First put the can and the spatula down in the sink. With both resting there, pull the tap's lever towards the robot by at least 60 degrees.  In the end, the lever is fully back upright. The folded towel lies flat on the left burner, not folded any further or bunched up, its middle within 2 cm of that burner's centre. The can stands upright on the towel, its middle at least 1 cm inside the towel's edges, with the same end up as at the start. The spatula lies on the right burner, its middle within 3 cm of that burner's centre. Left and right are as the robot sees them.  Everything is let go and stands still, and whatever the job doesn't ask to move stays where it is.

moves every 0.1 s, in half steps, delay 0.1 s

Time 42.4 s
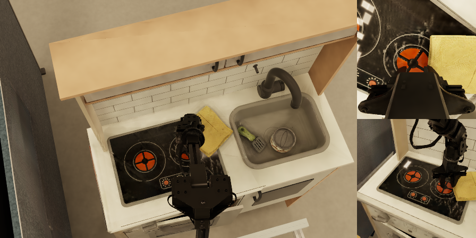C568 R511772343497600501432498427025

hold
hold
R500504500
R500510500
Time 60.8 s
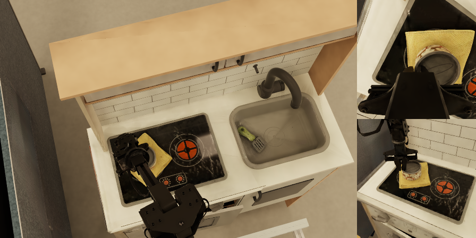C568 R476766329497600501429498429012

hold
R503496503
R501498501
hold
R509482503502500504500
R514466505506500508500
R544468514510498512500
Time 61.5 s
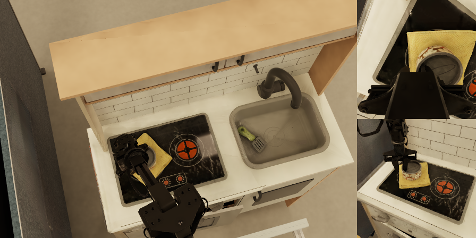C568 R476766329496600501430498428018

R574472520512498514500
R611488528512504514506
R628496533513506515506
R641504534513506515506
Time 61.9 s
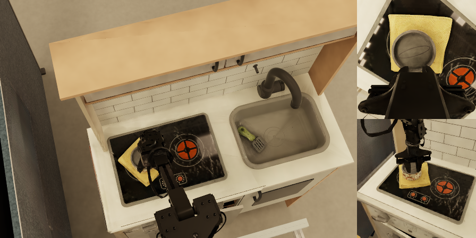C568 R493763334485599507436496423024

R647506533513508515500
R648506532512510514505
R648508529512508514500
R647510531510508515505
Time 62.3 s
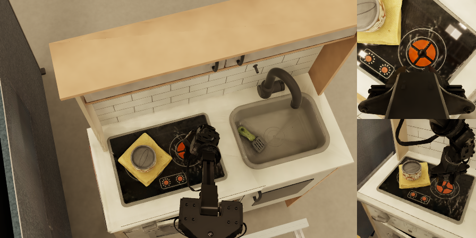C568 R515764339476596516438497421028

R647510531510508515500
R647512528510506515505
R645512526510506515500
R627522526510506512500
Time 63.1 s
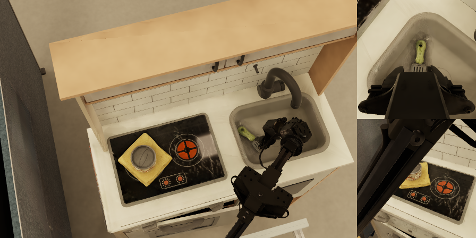C568 R559772352460587529439498421035

R477572528503500506500
R477556525
R481540518
R491518513
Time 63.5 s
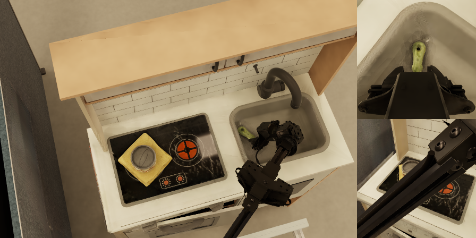C568 R556785355456585529439496421035

R497504509
R499498507
R500498506
R500498506
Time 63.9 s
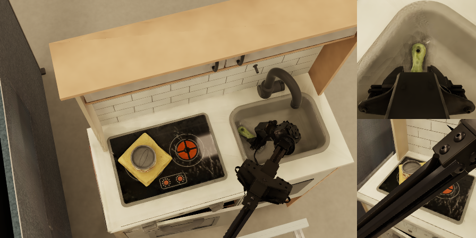C568 R555786356456585530439496421035

R499498504
hold
hold
hold
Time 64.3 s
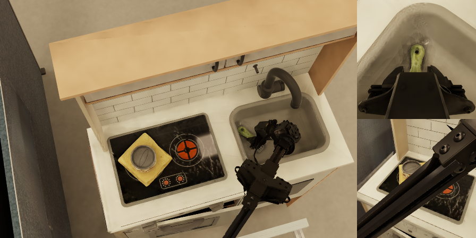C568 R555786357456585530439497421035

hold
R497508503501500501506
R492516506501498501506
R488522507
R485522508
R486520506
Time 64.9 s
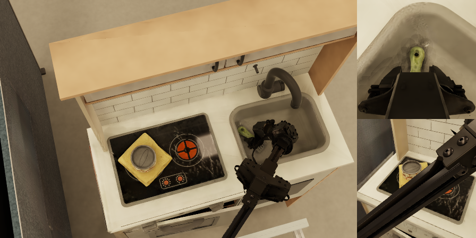C568 R554789358456584531439497421040

R487520505
R493512504500500500460
R496506502499500501460
R499500501500500500473
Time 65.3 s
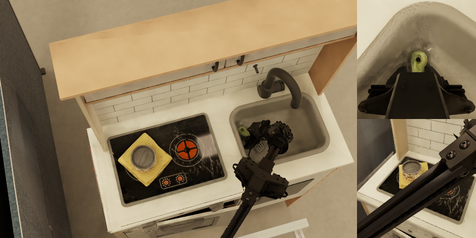C568 R552792359456584530439497421024

R500500500500500500481
R501500499500502500481
R500500500500500500481
hold
hold
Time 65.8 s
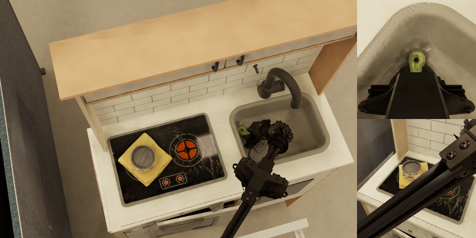C568 R552792359456584531439497421020

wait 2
R500484500
R501468499
R506438503
R510410504
R501396501
R491394497
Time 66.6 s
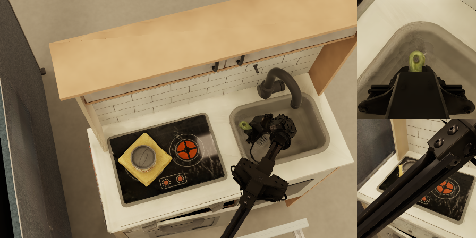C568 R552781360456584531439498421020

R463418490
R439442484
R403472475
R385484474
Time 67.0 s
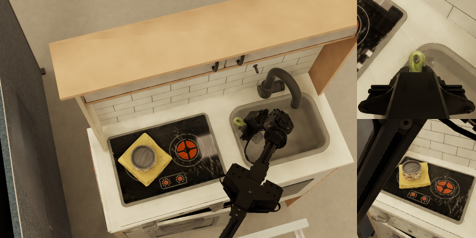C568 R544768356456584530439497421020

R373488472
R369488470
R380492473
R390496474
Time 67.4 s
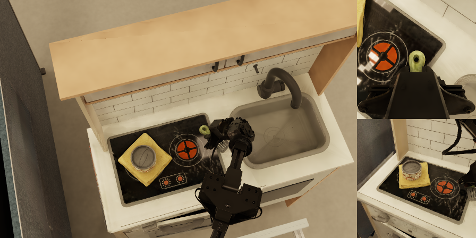C568 R521768350456585530439497421020

R419506481
R443514485
R471522492
R487528496
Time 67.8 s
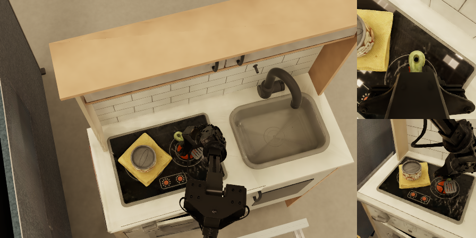C568 R507769347456584531439497421020

R497526497
R497528494
R498516496
R500508497
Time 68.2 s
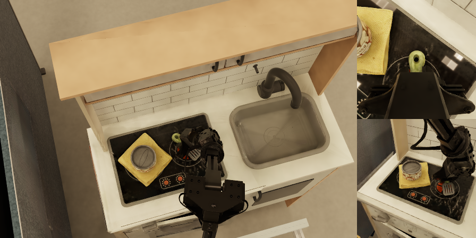C568 R506773347456584532439498420020

hold
hold
R501502499500502500514
R501502499500502500514
R499500499499500499512
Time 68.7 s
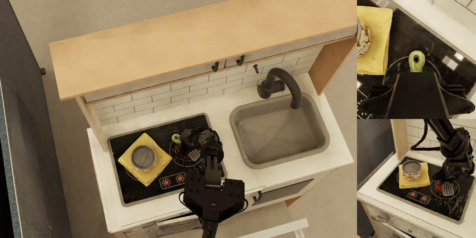C568 R506774347456584532439498421026

hold
hold
hold
hold
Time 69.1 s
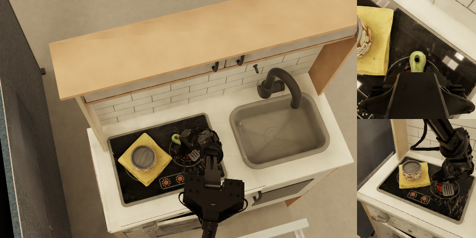C568 R506774347456584532439498421033

R501484501
R501468501
R500440503
R499416504
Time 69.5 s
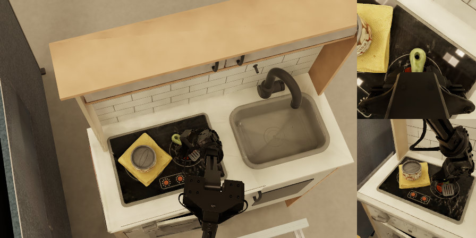C568 R506772346458586530438497421033

R500412506
R500418506
R500442506
R500460506
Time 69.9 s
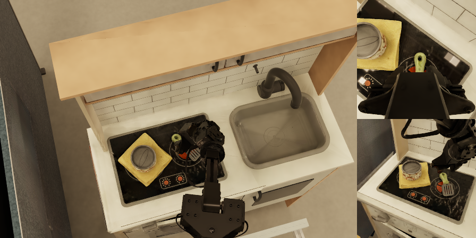C568 R506759346457586529438496421033

R500480503
R500488503
R500490503
R499492501
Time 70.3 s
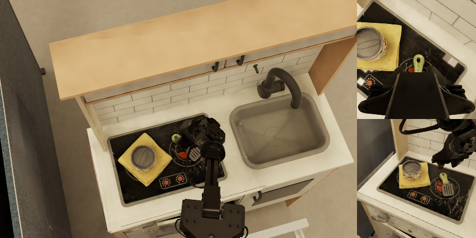C568 R506756346457585530438497421033

R499490501
R500492503
hold
hold
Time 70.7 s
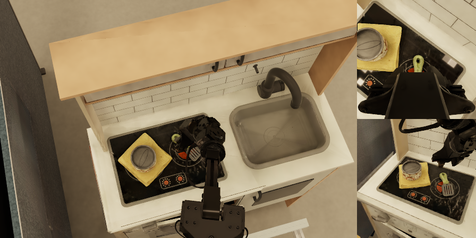C568 R506755346457585530439497421033

hold
hold
hold
hold
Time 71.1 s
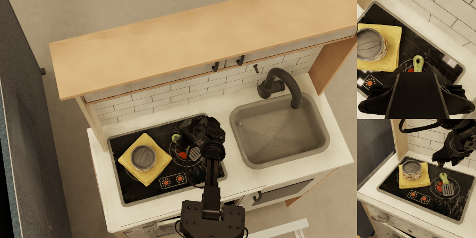C568 R506755346457585530439497421033

hold
hold
hold
hold
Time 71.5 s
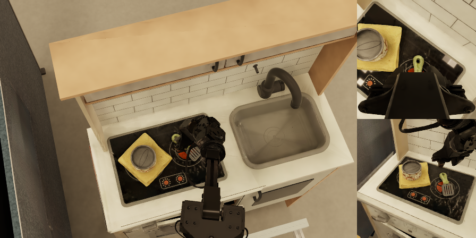C568 R506755346457585530439497421033

hold
hold
hold
hold
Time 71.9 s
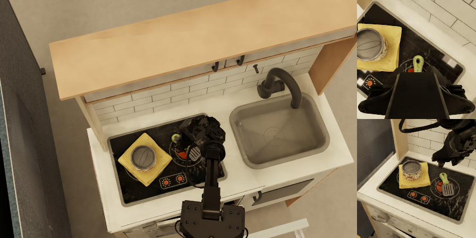C568 R506755346457585530439497421033

done
